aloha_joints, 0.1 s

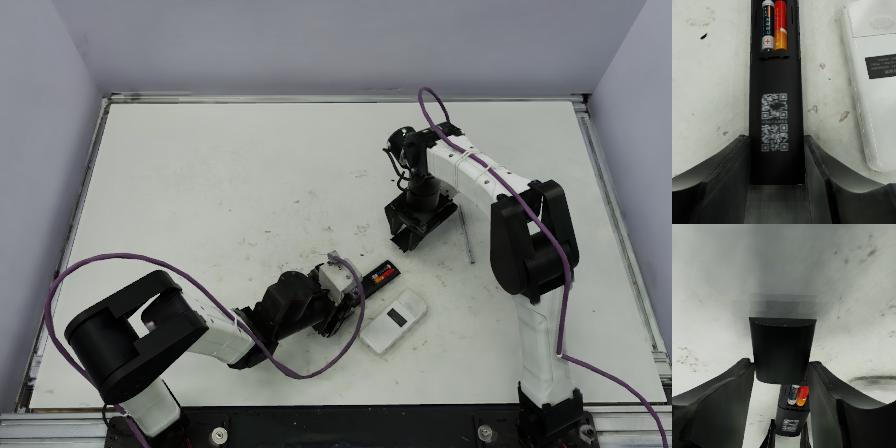R joints 24 127 103 -68 4 72, 364 -115 39, 0 -6 -100, -74 -67 4, 38. L joints -51 96 23 45 3 0, 235 11 19, 53 -71 -46, -80 -60 0, 40. Camera -153 26 947, 51 0 -86, -1 -100 0
[-0.889, 1.668, 0.405, 0.781, 0.044, 0.002, 0.44, 0.414, 2.214, 1.798, -1.189, 0.064, 1.256, 0.42]

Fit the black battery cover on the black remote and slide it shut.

[-0.889, 1.684, 0.389, 0.713, 0.034, 0.002, 0.22, 0.483, 2.131, 1.699, -1.178, 0.070, 1.380, 0.31]
